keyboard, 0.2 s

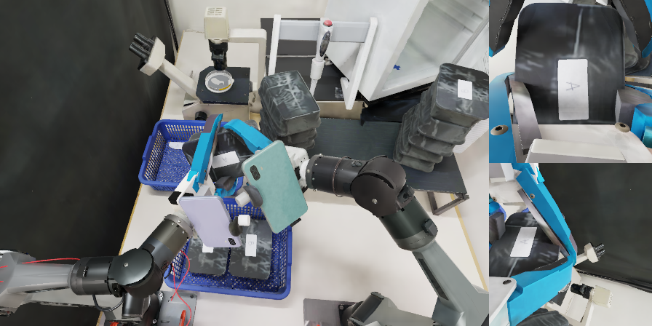R -9 513 350, -74 47 48, -32 -87 37, 126. L -46 534 357, 49 19 85, 32 87 -37, 117. Camera 915, 0 85 53, 100 0 0

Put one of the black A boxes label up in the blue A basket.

R> d1 s1 L> x16
